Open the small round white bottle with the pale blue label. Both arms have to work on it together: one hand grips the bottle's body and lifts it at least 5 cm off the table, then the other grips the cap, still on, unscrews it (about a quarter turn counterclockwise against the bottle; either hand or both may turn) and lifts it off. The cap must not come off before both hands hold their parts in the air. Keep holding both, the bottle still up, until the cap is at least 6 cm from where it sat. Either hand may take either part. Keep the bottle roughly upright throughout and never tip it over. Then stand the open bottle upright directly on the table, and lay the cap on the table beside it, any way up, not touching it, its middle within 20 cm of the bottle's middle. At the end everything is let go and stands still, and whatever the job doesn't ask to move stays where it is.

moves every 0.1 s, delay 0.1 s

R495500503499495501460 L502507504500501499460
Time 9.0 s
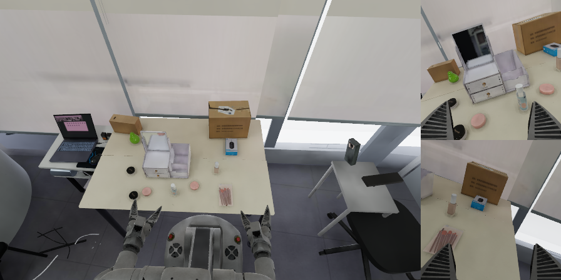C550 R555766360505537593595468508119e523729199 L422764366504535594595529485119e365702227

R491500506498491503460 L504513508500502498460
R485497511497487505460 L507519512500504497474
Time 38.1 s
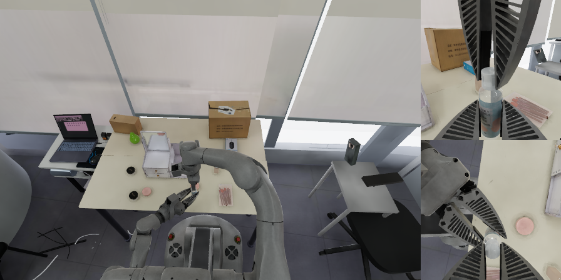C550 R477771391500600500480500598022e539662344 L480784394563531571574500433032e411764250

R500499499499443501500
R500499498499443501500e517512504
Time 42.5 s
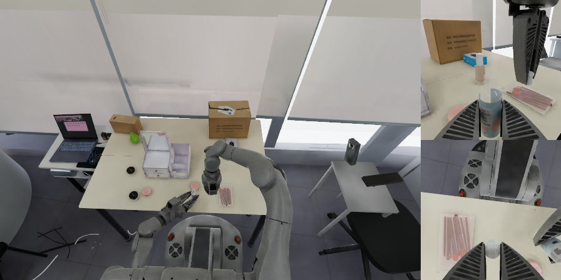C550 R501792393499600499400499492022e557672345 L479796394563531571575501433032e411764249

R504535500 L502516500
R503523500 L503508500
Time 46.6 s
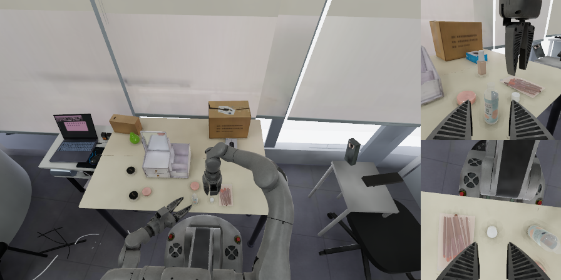C550 R502792393499600499400499493044e559675345 L468794381563531571575500433059e405756235

hold
hold
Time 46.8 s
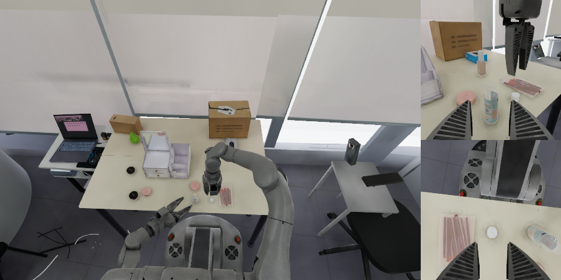C550 R502792393499600499400499492044e559675345 L468794381563531571574500433059e405756235

hold
hold
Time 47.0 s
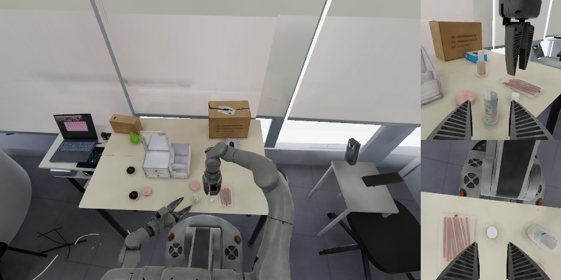C550 R502792393499600499400499492044e559675345 L468794381564531571574500433059e405756235

hold
hold
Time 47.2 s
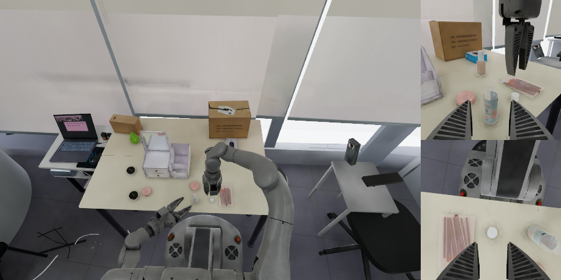C550 R502792393499600499400499492044e559675345 L468794381564531571574500433059e405756235

hold
hold
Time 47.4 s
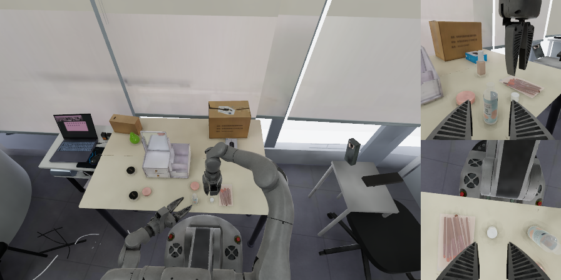C550 R502792393499600499400499492044e559675345 L468794381564531571574500433059e405756235

hold
hold
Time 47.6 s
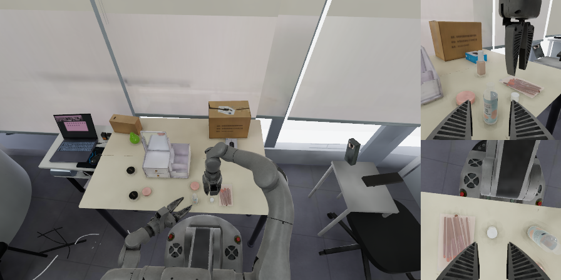C550 R502792393499600499400499492044e559675345 L468794381564531571574500433059e405756235

hold
hold
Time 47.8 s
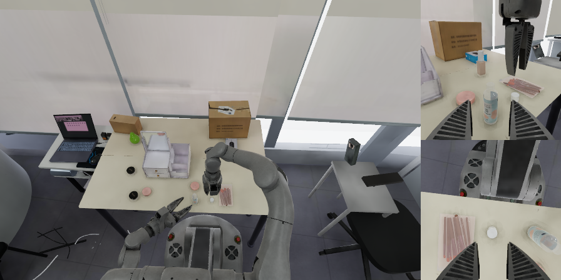C550 R502792393499600499400499492044e559675345 L468794381564531571574500433059e405756235

done
